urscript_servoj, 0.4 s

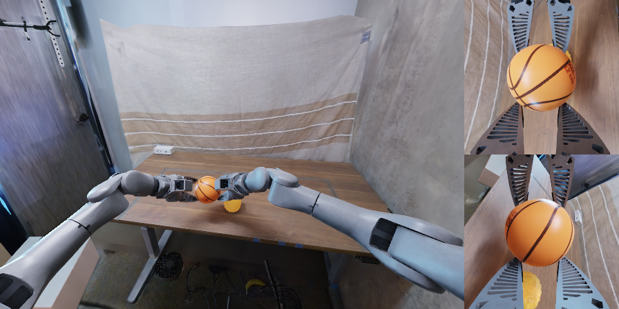R joints -2 -27 -63 -88 -18 -28 33, 731 77 134, 64 48 -59, 67 2 74, 70. L joints 25 42 23 -89 25 0 -47, 727 180 135, 67 -44 -59, -67 -2 -74, 70. Base. Camera 46 26 648, 90 -1 -44, -1 -100 -1
servoj([-0.0265, -0.4634, -1.0913, -1.5407, -0.3214, -0.4881, 0.5770]) # right
rq_move(105) # right
servoj([0.4401, 0.7290, 0.4047, -1.5564, 0.4378, -0.0010, -0.8162]) # left
rq_move(107) # left
set_base([0.000, 0.000, 0.0000])

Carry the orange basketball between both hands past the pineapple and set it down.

servoj([0.0149, -0.4781, -1.0728, -1.6145, -0.3162, -0.5523, 0.6458]) # right
rq_move(107) # right
servoj([0.4152, 0.7457, 0.3773, -1.6327, 0.4174, 0.0618, -0.8915]) # left
set_base([0.000, 0.000, -0.0003])
